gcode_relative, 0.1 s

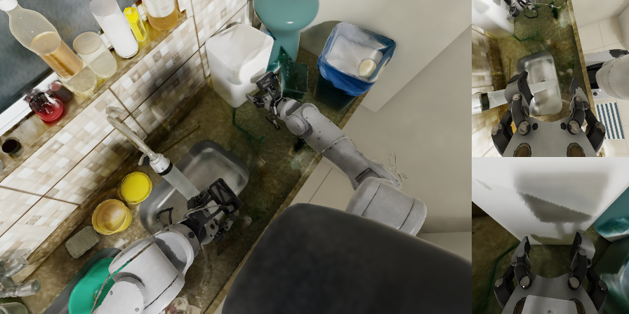R 498 -503 66, 94 -17 -31, -17 -98 0, 83. L 288 -49 280, 0 -70 -71, -96 18 -19, 76. Camera 209 -5 869, 21 -26 -94, -79 -61 0

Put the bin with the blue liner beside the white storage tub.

T1 G91 G1 X-2.8 Y0.9 Z0.9 A0.0 B0.0 C0.0 S84.7
T2 G91 G1 X0.0 Y0.0 Z0.0 A0.0 B0.0 C0.0 S75.5
